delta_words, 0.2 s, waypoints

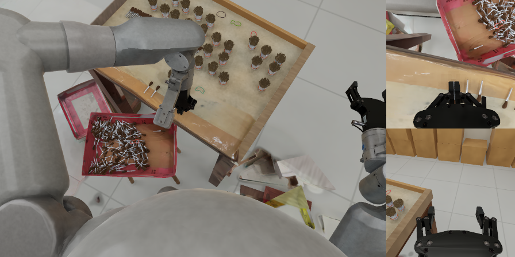R 438 593 297, 26 27 93, 96 -1 -27, 69. L -38 759 315, -6 98 -18, -93 1 37, 1. Camera 791, 0 95 32, 100 0 0

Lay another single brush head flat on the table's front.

L down 7 away 1 tipaway 0 close 1
